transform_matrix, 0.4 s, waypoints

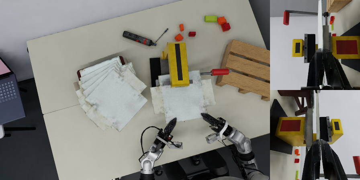R 319 -39 166, 75 66 1, -1 0 100, 2. L 331 85 166, 66 -75 1, 1 0 -100, 2. Camera 350 260 1261, 14 -4 -99, -26 -97 0
right matrix: -0.658 -0.011 0.753 0.319 0.753 0.000 0.658 -0.039 -0.007 1.000 0.009 0.166; gripper: 0.002
left matrix: -0.753 0.011 0.658 0.331 -0.658 -0.002 -0.753 0.085 -0.007 -1.000 0.009 0.166; gripper: 0.002

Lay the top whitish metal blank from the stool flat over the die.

right matrix: -0.608 -0.005 0.794 0.358 0.794 0.001 0.608 -0.037 -0.004 1.000 0.003 0.163; gripper: 0.000
left matrix: -0.796 -0.007 0.605 0.377 -0.605 -0.003 -0.796 0.087 0.007 -1.000 -0.001 0.162; gripper: 0.000
